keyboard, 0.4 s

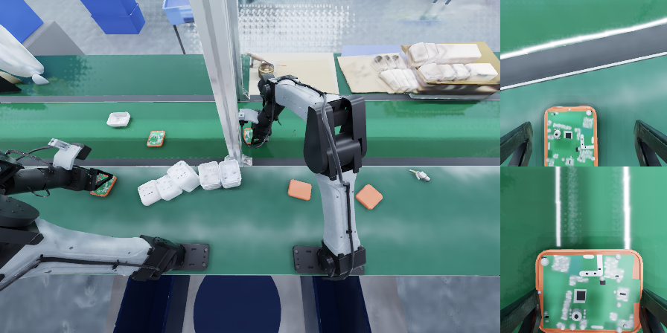R 10 539 396, -41 91 -2, 0 2 100, 77. L -522 486 199, 7 88 47, 98 3 -20, 84. Camera 554, -1 91 42, 100 1 0

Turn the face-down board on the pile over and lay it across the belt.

R> x14 L> a6 f7 s6 k1
